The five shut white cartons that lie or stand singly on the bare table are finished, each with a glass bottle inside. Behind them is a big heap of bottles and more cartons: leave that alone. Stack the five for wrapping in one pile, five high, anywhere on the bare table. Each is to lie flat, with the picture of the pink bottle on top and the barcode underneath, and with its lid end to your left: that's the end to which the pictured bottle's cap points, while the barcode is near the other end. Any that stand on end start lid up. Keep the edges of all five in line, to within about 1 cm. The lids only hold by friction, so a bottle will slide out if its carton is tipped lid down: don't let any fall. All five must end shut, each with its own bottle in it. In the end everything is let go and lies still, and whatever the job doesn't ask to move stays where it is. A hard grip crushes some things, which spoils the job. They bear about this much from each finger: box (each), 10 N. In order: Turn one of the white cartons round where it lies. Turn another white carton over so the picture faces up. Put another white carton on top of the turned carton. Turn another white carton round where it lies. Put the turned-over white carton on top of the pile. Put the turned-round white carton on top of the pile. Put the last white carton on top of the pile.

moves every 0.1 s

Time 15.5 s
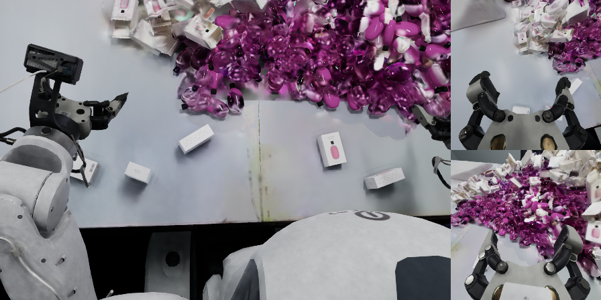C578 R637663309471525593595498530121e629648176 L464657305516556581598503478120e476648183

R490502498495500499495 L507501498496507501500
R479504497489501497495 L514501495492513502500
R471504501488501497495 L515501495491516505500
R471506505488500497495 L516502495491516505500
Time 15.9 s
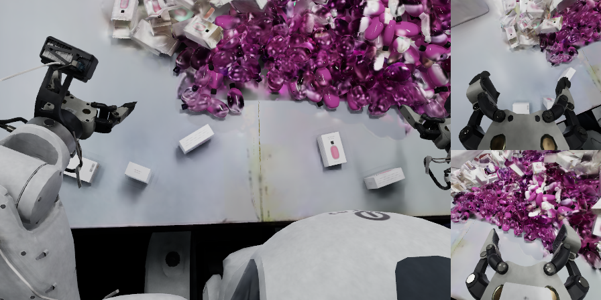C578 R631666308474538589596499528116e629648176 L468658303527564572593502464120e467646186

R473508507489500497495 L516503495491516505500
R474508508489500496495 L515503495491516506500e451474514
R474511504488500497495 L515503496492516506500e448468515
R474511501489500497495 L514507493491517507500
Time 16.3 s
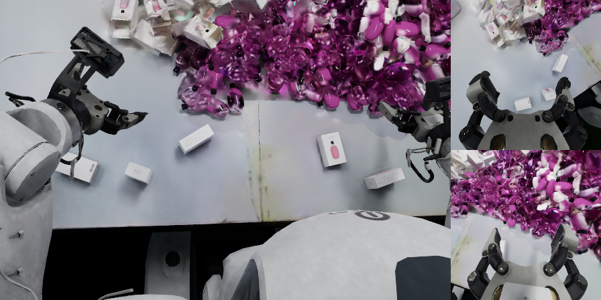C578 R621672309479557579596499527108e629652183 L476659301538575554581502441120e447636193

R477513495489500497495 L515507493491517507500
R478513490489500498495 L515505495493516508500e464467526
R481514487488500497495 L515505496494516508500e463460527
R482514485488500497495 L513508494493517509500
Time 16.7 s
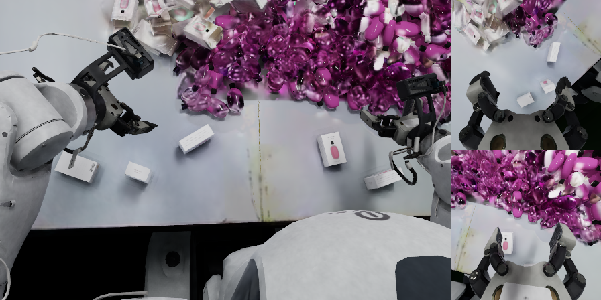C578 R614678305482570569596499526103e628654186 L482661299540583539567502426120e435625201

R483514484488501498495 L514508494493517509500
R484514482488501498495 L514507495494516509500e481468535
R485514482488501498495 L514506496495516510500e485470535
R486515482488501498495 L512507495495516511500
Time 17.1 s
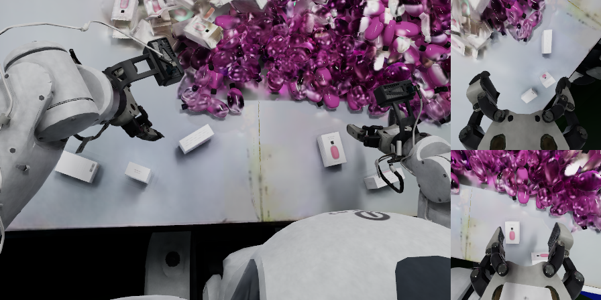C578 R608685296487583554597499525095e627655189 L488665296535592519545502411120e428614216

R487517483488500498495e505503509 L514507496496517510500
R488518483487500498495e507503510 L516506497497517509500e506503531
R491520484487500496495 L516506497498516509500e506500530
R490521486488501497495 L514507497498516510500
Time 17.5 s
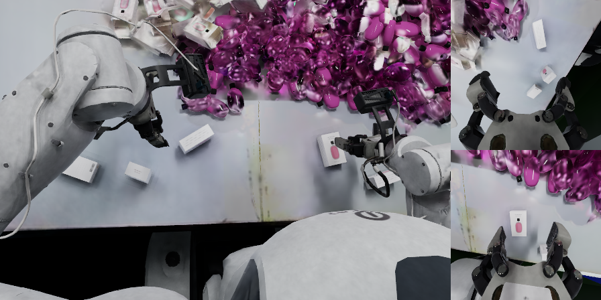C578 R604691289490591540597501523090e631656193 L493668294526596508525502403120e430615227

R493523488487499496495 L515508496499517509500
R499523491487498494500e577467568 L514508496499517510500
R503513499494498495500 L512509497500516511500e505479534
R503503503499498497500 L512509498501517511500
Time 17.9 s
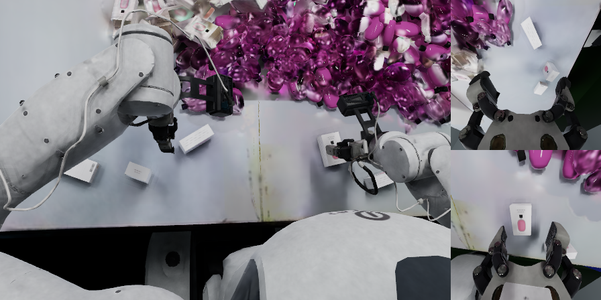C578 R602699285494597525597500523085e659647215 L499672292513599502502501400120e432611240

Re511491511 L512509497501517511500
Re514488512 L513509496501517511500e513483532
R503500502 L511509497502516510500
L511510498503516510500
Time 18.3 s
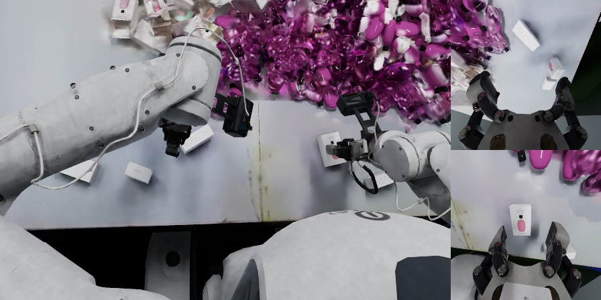C578 R602699285495597525597500523085e663644219 L505676291497600502476502403120e438605253

L511511496503517510500e518487528
Re512489509 L511511496503517510500e520486528
Re513487511 L510511497504517510500
R503499501 L511512497505517510500
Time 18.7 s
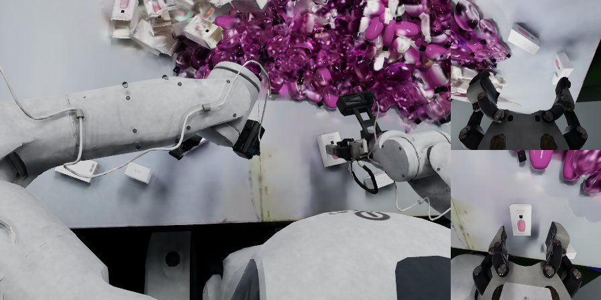C578 R601699285494597525597500523085e664642221 L508680290486599508457502410120e444602262

L511513496505517509500e524492523
L510513496505517509500
Re509491508 L508513496506517509500
Re509490509 L509514495506517508500e526495518
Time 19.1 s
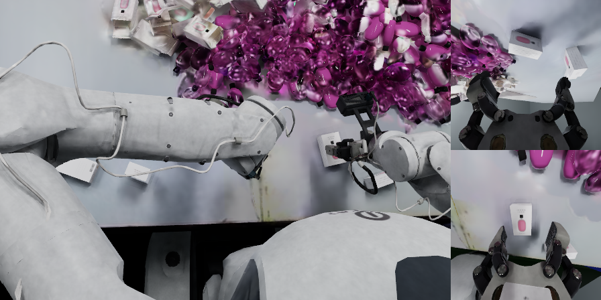C578 R602699285494597525597500523085e666641222 L513686289476595522434501425120e454601271

L508513496506515507500e525494516
L505511498506513506500
L504510497504510505500
L502506496502505503500e516491510
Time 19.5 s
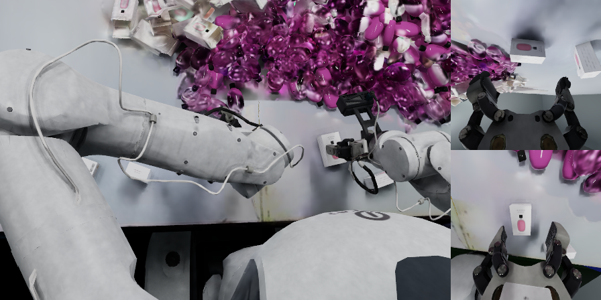C578 R602699285495597525597500523085e667639223 L515691288474591533423501436120e461600276

Re506493506 L501505498502505502500e517486511
Re506492506 L501503502503506503500
L501505499503506503500
L502506500503506502500e517491508
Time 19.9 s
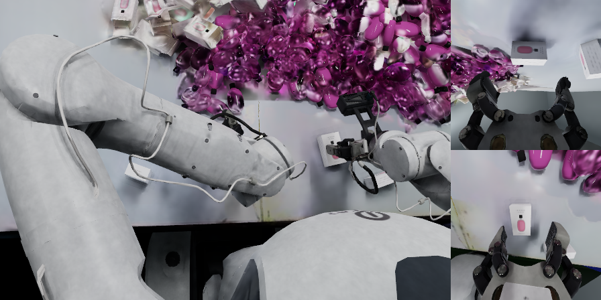C578 R602699285495597525597499523085e668638224 L516692288474589538419501442120e466598278

L501507498502506502500e521487509
L501503502503505503500
L500502501502502502500
Re504495503 Le505496502
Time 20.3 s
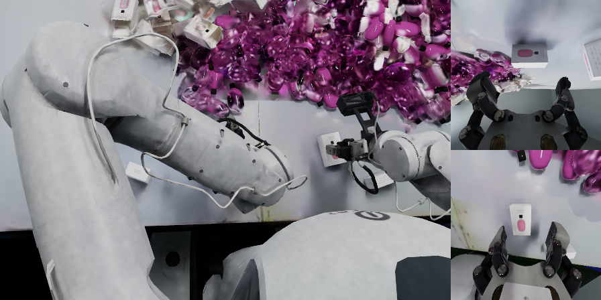C578 R601699285494597525597500523085e668638225 L517694287474587542415500447120e472594281

Re503496503 Le503496501
hold
hold
hold
R495504499500500500495 L496505499500500500495
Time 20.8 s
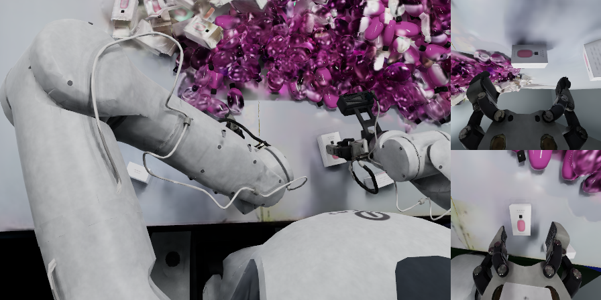C578 R601699285495597525597499523084e668637226 L517694288474587542415500447120e473594282

R490506498500500500495 L494511498500499500495
R490509499500500500495 L494518497499499500495e512499503
R493510500500501500495 L498521498499499500495e518498505
R496510500500501500495 L499517502501500501495
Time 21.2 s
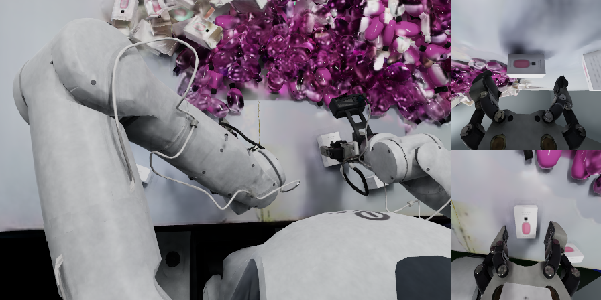C578 R598702285495597525597499523078e666640226 L515701287473587541416500446112e477594282

R498506499500500501495 L499509501501500500495
R499507499500500500495 L499509498500500500495e512496503
R501509499500500500495 L500510499500500500495e516495504
R500511499500500500495 L500508501500501501495
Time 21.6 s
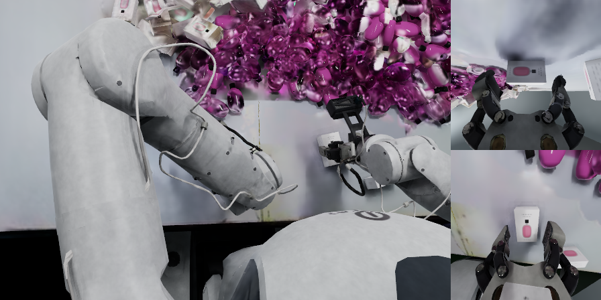C578 R598705285495596526597499523071e665640225 L515704287473587542416500446106e481594283

R500509499499500500495 L499507501500501500495
R499506499499500500495 L500505500500500500495
R499505500500500500495 L500505499500500500495e512495502
R499506499500500500495 L501505499500500500495e514494502
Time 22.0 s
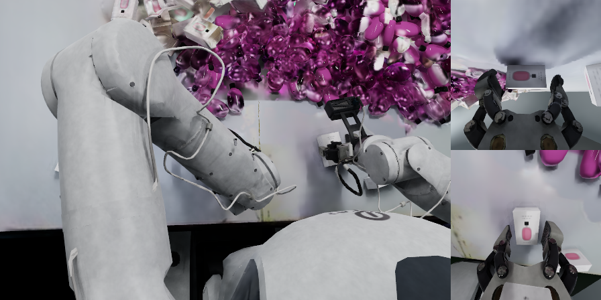C578 R598707285495596526597499523065e665641225 L515707287474587542416501446099e484595284

R500507499500500500495 L499505501500501501495
R500507499500500500495 L499506501500500500495
R500505499499500500495 L500504500500500500495
R499503499499500500495 L500502499500500500495e505498501
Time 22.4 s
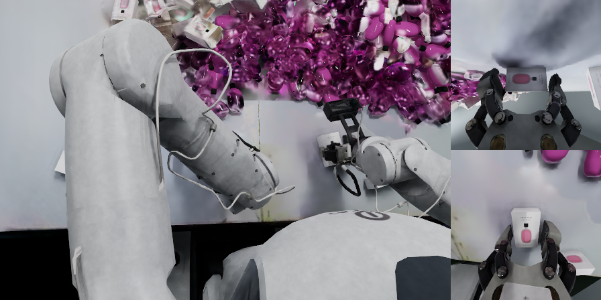C578 R598709285495597526597499523058e664641224 L515708287473587542416500446093e486594284

R499501499500500500495 L500500499500500500495e504497501
R499500500500500500495 L500499500500500500495
R499500500500500501495 L500500500500500500495
R499500500500500501495 L500500500500500500495
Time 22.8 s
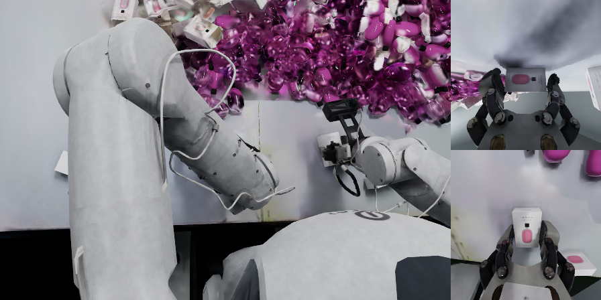C578 R598709285494597526597500523052e664642224 L515708287473587542416500446087e486594284

L500500500500500500495
L500500500500500500495
L500500500500500500508
R501494500500497500500 L501491499497499498500
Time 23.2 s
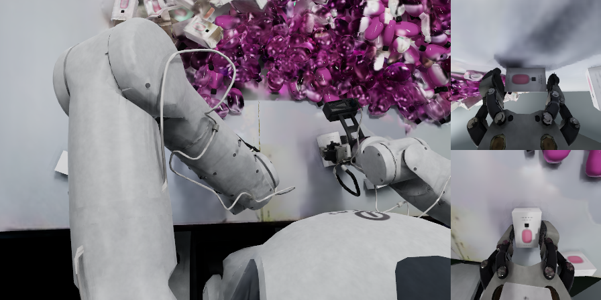C578 R598709285494596526597500523051e664642224 L515708287473587542416500446087e486594284

R501487500500494500500 L502483499494498496500
R501487502500489500500 L507482499490496493500
R501492503501485500500 L510487498486495490500
R503495503501484500500 L513490498485494489500
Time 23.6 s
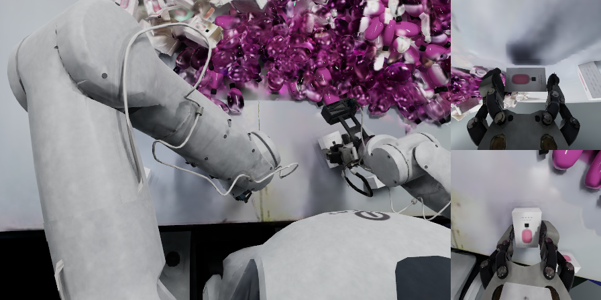C578 R598706284490597523591500541051e668638225 L518703284482596524419500441087e478585283

R503495503501484500500 L513492498486493489500
R504495503501485500500 L514494498487493488500
R504496503501485500500e510486508 L514495497486493488500
R504496503501484500500e510485509 L514496497486494488500
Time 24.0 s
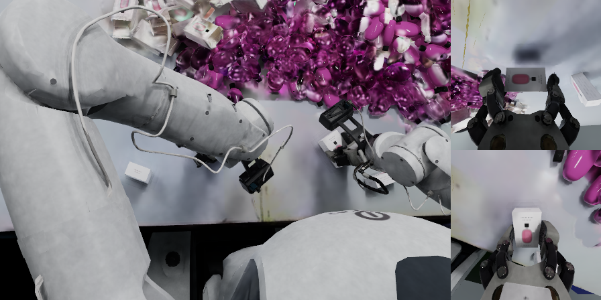C578 R599704284484596521579500561051e671633227 L524701282498600502425500434087e469583281

R505497503500484499500 L514497498487494488500
R505498503500484499500 L514498497487493488500
R505498503501484500500 L514499496487493488500
R506499503501485500500 L514499496487494487500e484513493
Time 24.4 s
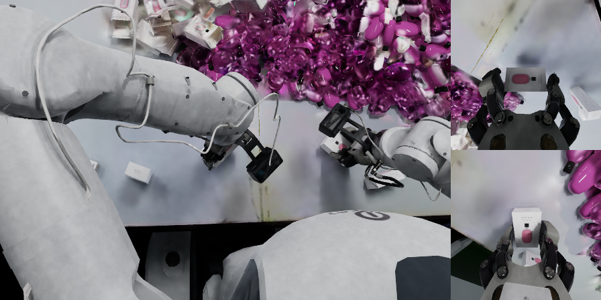C578 R601704285479596516562500578051e674629229 L530699280518597484431500428087e463585278

R506499503500485499500 L514499495487494487500e485514493
R505499503500485499500 L514500495488493487500
R505499503500485500500 L514501495488493486500
R506499502500484500500 L514501495488493486500
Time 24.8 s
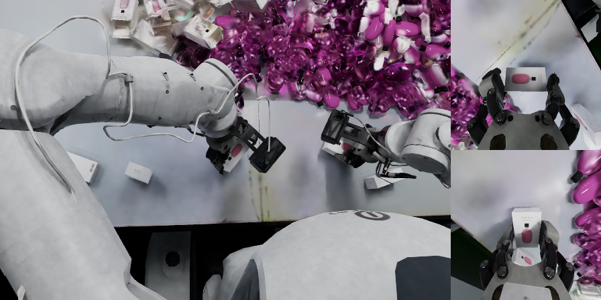C578 R602704285477597511542500591051e675627230 L537699278539587470437501422087e458591275

R506499503501484500500 L513501495488493486500
R505499503501485500500 L514501495488494485500
R506500503500485500500 L513502495488494485500
R505500503500486500500 L512503496490494487500
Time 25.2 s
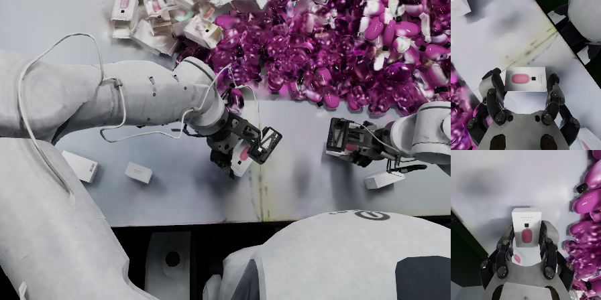C578 R603703286474596505522500598051e676625231 L542698276557572461443501418087e456597273

R505500504501489500500 L510503497492494489500
R504500503501491500500 L509502497494496491500
R503500502500495499500 L505502499496498495500
R502499502500496499500 L505501499497498495500
